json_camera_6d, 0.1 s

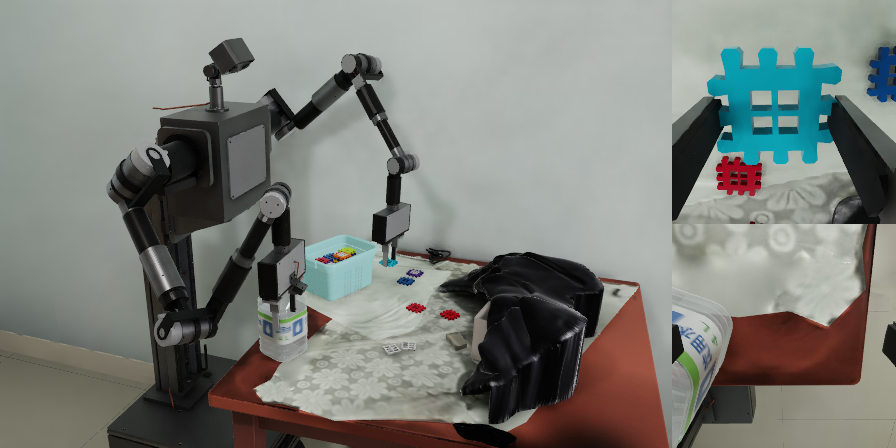R -117 210 1473, 1 94 35, -36 33 -87, 82. L 161 108 1942, -3 94 34, 55 -27 79, 43. Camera 881, 0 -94 -34
{"right": {"position": [-0.117, 0.210, 1.473], "rotation": [0.934, 0.115, -0.339, -0.358, 0.333, -0.872], "gripper": 0.082}, "left": {"position": [0.161, 0.108, 1.942], "rotation": [-0.831, -0.209, 0.515, 0.555, -0.266, 0.788], "gripper": 0.043}}

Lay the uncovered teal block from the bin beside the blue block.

{"right": {"position": [-0.117, 0.210, 1.473], "rotation": [0.933, 0.115, -0.341, -0.360, 0.331, -0.872], "gripper": 0.082}, "left": {"position": [0.191, 0.140, 1.978], "rotation": [-0.865, -0.181, 0.469, 0.502, -0.304, 0.809], "gripper": 0.037}}
